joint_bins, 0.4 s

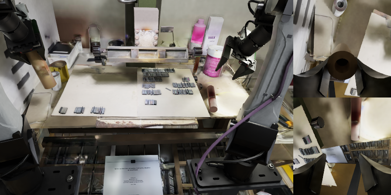R joints -28 105 73 -39 -23 -1, 359 -345 176, 44 21 -87, -30 -88 -36, 66. L joints 16 90 62 -24 11 -4, 378 304 219, 63 -1 -78, 22 -96 19, 43. Camera -252 25 544, 78 -11 -61, -10 -99 5

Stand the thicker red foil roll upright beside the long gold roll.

139 146 124 150 149 125 191 121 155 128 158 115 134 0
